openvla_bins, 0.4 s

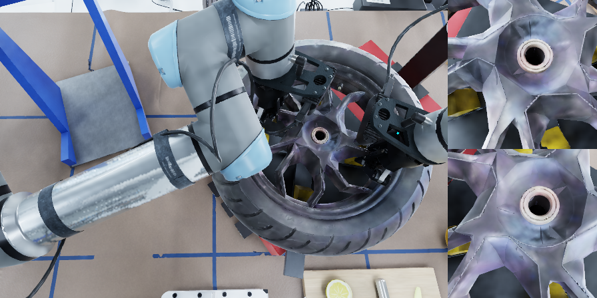R 287 17 596, -14 19 97, 42 -88 23, 14. L 109 -74 618, 20 38 90, -52 82 -23, 14. Camera 794, 1 -33 -94

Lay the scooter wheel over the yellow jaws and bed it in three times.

130 126 133 121 127 128 0 130 127 134 122 128 128 0
